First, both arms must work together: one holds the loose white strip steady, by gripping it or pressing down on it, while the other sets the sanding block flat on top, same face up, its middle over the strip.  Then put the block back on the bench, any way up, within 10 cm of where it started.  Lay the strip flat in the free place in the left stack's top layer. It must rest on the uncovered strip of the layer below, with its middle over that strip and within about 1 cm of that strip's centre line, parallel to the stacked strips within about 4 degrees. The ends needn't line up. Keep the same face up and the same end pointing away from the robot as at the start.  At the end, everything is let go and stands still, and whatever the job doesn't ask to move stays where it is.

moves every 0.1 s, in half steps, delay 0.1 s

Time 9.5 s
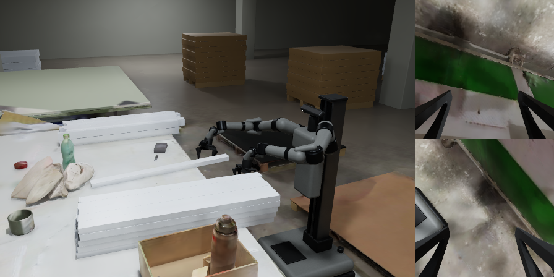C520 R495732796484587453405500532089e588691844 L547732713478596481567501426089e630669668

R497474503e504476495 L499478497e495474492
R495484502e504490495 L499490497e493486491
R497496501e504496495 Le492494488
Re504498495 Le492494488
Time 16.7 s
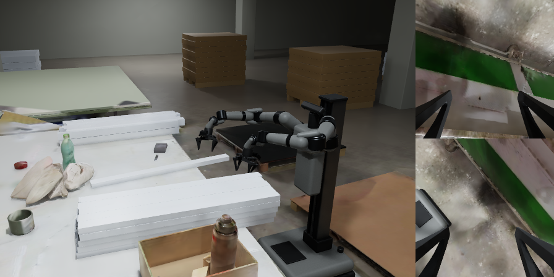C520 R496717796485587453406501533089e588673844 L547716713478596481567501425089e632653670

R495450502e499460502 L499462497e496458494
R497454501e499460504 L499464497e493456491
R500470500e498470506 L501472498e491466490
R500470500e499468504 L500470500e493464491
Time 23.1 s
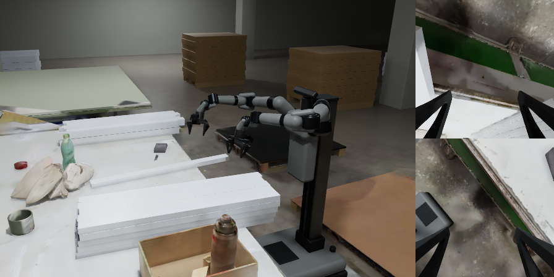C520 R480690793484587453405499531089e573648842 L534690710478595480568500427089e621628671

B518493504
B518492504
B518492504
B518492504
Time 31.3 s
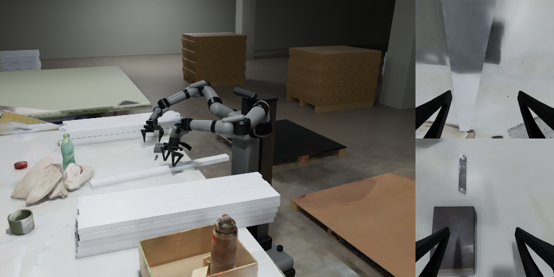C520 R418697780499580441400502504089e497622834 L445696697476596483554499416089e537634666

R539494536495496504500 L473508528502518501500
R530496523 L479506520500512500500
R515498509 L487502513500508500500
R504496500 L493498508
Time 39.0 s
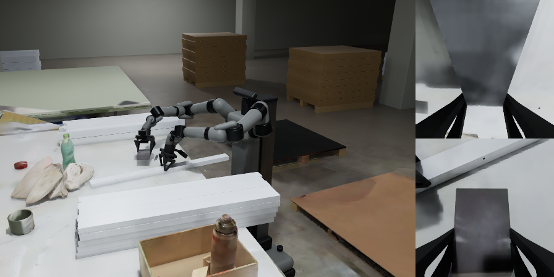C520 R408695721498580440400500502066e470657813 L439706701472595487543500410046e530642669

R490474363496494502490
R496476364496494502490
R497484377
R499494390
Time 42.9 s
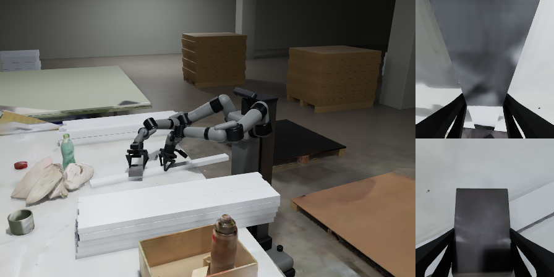C520 R406698683501578438400500499066e464661778 L439706701472595487543500410046e530642669

R500512496
R500510496
R501514498
R500518500
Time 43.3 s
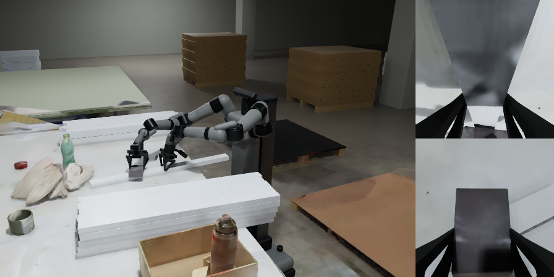C520 R406700683500578438400499499066e464662778 L439706701472595487543500410046e530642669

R502516501
R502518501
R502520501
R500500500
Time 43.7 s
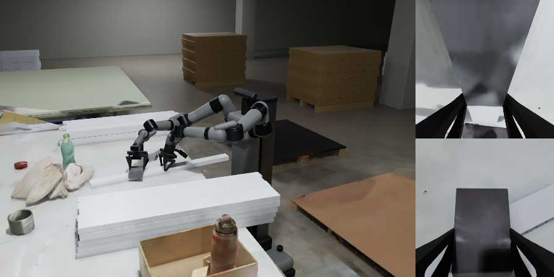C520 R406700682500578438400499499066e464662778 L439706701472595487543500410046e530642669

R500500500500500500490
hold
hold
R499500502500500500514
R499498502
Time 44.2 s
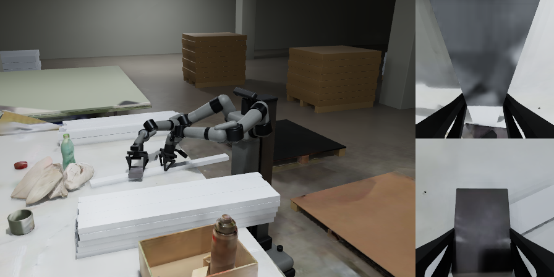C520 R406700682500578438400499499072e464662778 L439706701472595487543500410046e530642669

R500496500500500500521
R500494500500500500512
R502494501500500500506
R502498501
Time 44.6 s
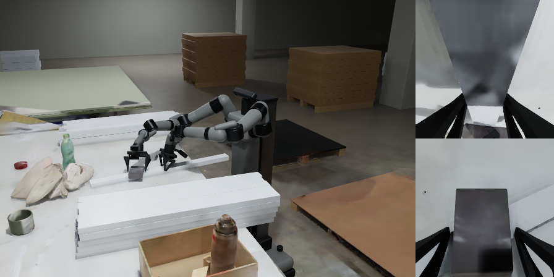C520 R406700682500578437400499499088e464662778 L439706701472595487543500410046e530642669

R502498501
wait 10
R500506500
R500512500
R500512500501500498467
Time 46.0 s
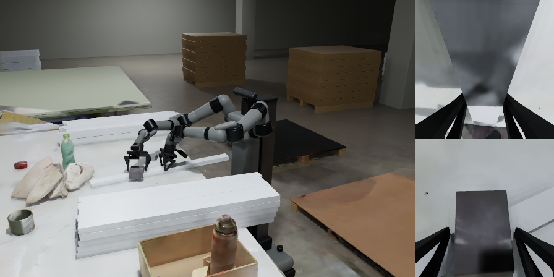C520 R407700682500578437400499499088e464663778 L439706701472595487543500410046e530642669

R499508502501500498467
R497502501500500500480
R497502501500502500489
R497502501500500500489
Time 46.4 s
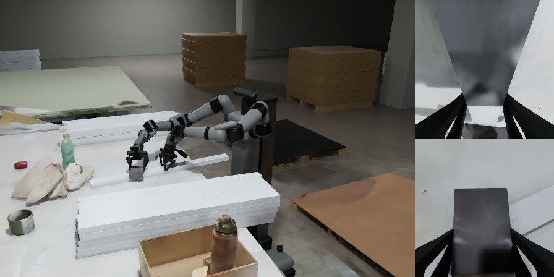C520 R406701682500578438400499499067e464663779 L439706701472595487543500410046e530642669

R498502499500500500489
R498484511
R499466521
R502450555
R499442595
R495466628502506501490
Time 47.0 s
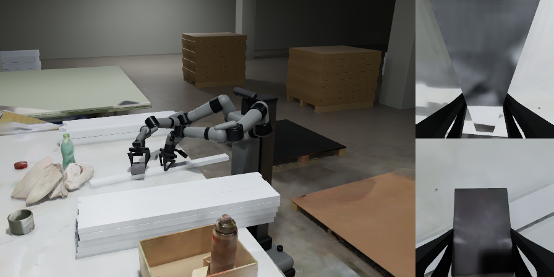C520 R409693690501578437400498497067e465661788 L439706701472595487543500410046e530642669

R494490641503506499490
R503516645504506498490
R509514643504506498490
R516506639
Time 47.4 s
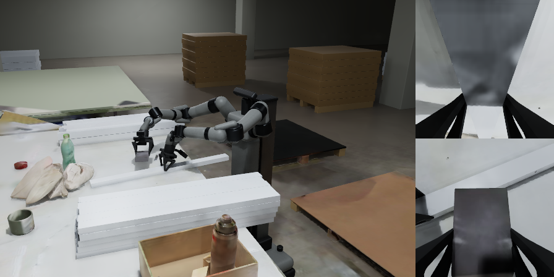C520 R411691717501578437400500499067e469656811 L439706701472595487543500410046e530642669

R519506638502506501490
R525514639504506500490
R527520633505506499490
R514516588505504499490
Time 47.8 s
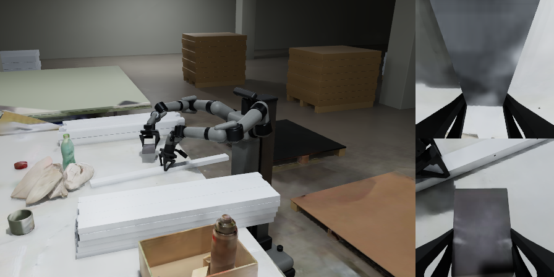C520 R417691742500577436400501501067e481644830 L439706701472595487543500410046e530642669

R512508592506506501490
R512500557
R512506596506506501490
R524502608
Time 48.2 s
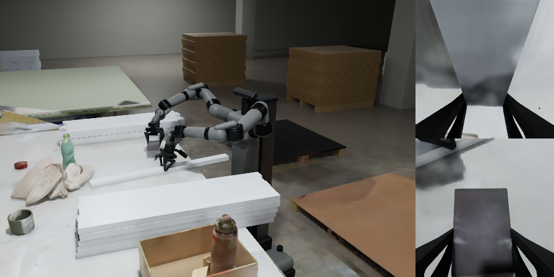C520 R420692755499577436400499501067e493625833 L439706701472595487543501410046e530642669

R528502639504506500490
R514502600504504505490
R508526568
R507544535
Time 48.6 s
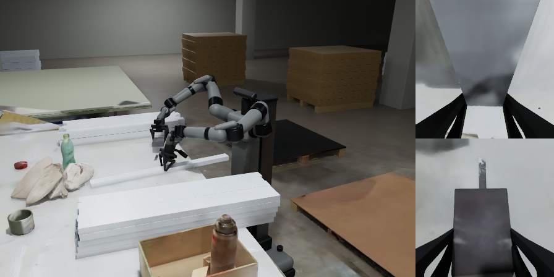C520 R425696777496579439400499505067e502615832 L439706701472595487543501410046e530642669

R505548522
R497534510
R498528503
R497520501
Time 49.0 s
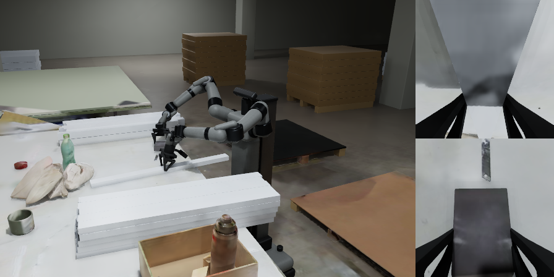C520 R426703780497579439400500504066e501616832 L439706701472595487543501410046e530642669

R497514501
R497508501
R497504501
hold
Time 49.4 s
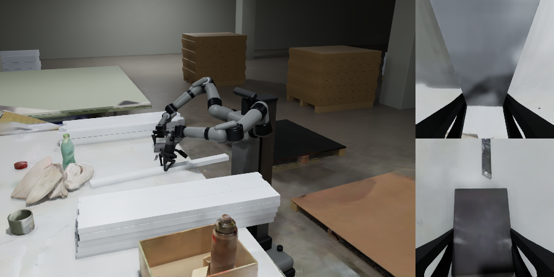C520 R426705780497579439400500504066e500617832 L439706701472595487543501410045e530642669

hold
hold
hold
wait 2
R499496502500500500514
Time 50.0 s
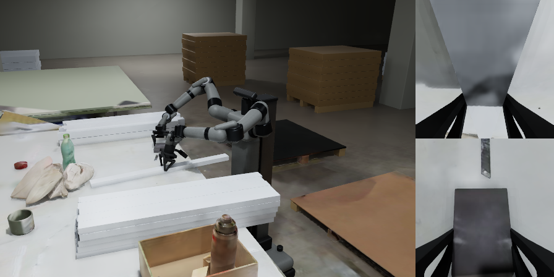C520 R426706780497579439400499504066e500618832 L439706701472595487543501410045e530642669

R499492502
R500492500498500499520
R500494500498500499512
R502496501500500500506
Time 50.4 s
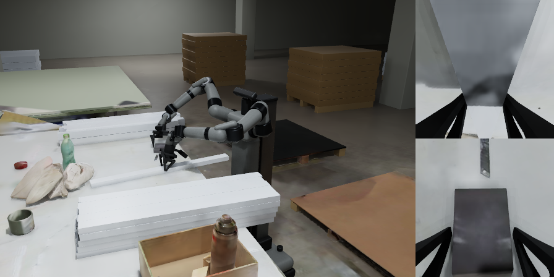C520 R425705780496579439400499505088e500618832 L439706701472595487543501410045e530642669

R501494498
R501494498
R500494500
R502480501 L503488495
R501464503 L507476492
R506434509 L512446479499502502490
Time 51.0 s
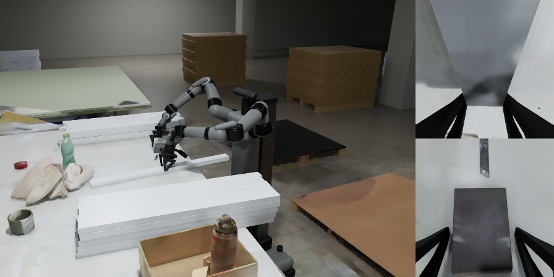C520 R425704780497579438400499505088e501616832 L440706700473595488544501410046e532640668

R512412514 L516420470
R517414518 L521404447499504506490
R522428518 L519394427498504511490
R521452512 L526410408498504508490
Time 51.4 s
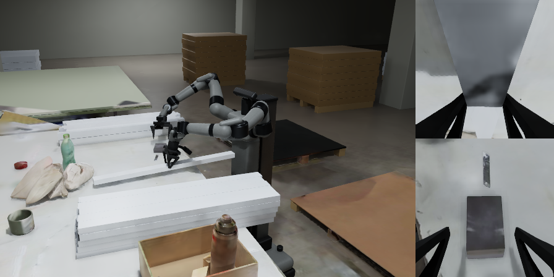C520 R428689783496579439400499505088e508610831 L447695691474596488540499408045e538635665

R513462506 L529426403499504506490
R511480502 L529432405501504505490
R507490500 L529430403500504507490
R505494499 L527426402499504509490
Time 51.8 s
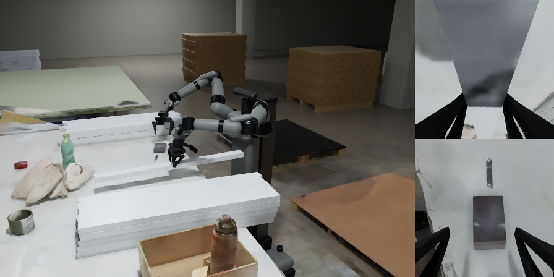C520 R430685784496579439400498505088e512608831 L455687672475596490535499406045e548631661

R505494499 L529428403498504508490
R505492499 L530430401499504506490
R504492498 L530434404500506507490
R504492498 L532438405500504507490
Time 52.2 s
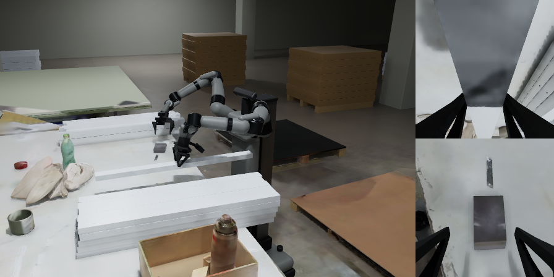C520 R430685784496579439400498505088e512608831 L463678652473596491530499405045e553629659

R504492498 L537444405500504504490
R504492498 L540458407
R504494498 L541470413501502505490
R503494499 L535472430499502506490
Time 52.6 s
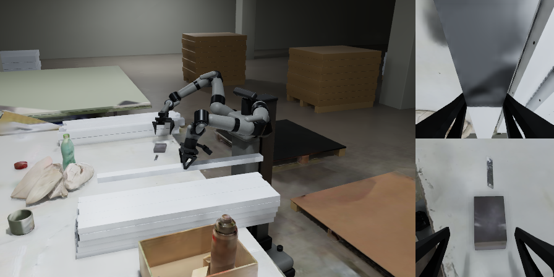C520 R430685784496579439400499505088e512608831 L472675633474596492528500404045e555630657

R502496501 L533472438498502508490
R502496501 L519476460500500507490
R502496501 L513482475
R502496501 L501476491499500506490
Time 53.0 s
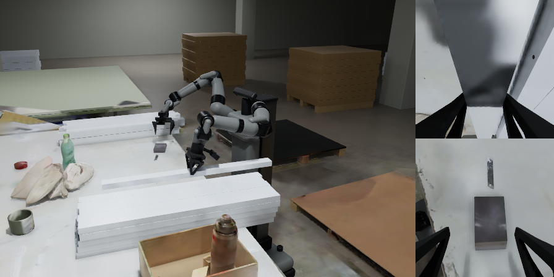C520 R430685784496579439400499505088e512607831 L479675624474596492528500404045e559631656

L493472496498502508490
L491470499498500508490
L491470499498500508490e503484507
L492470498498500508490
